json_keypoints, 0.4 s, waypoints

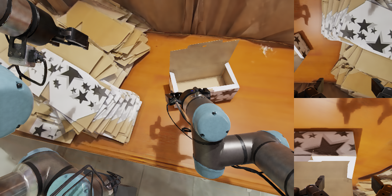R 428 8 176, 66 24 -71, -34 94 0, 88. L 379 335 429, 48 0 -88, 0 100 0, 88. Camera 75 13 772, 44 19 -88, 22 -97 -10
{"right": {"points": [349.1, -20.5, 261.1, 446.7, -42.8, 175.8, 410.2, 58.4, 175.4]}, "left": {"points": [321.6, 334.9, 534.4, 379.2, 388.5, 429.1, 379.3, 280.9, 429.3]}}

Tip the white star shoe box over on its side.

{"right": {"points": [338.3, -10.9, 254.2, 436.7, -31.3, 169.4, 399.2, 69.6, 169.9]}}
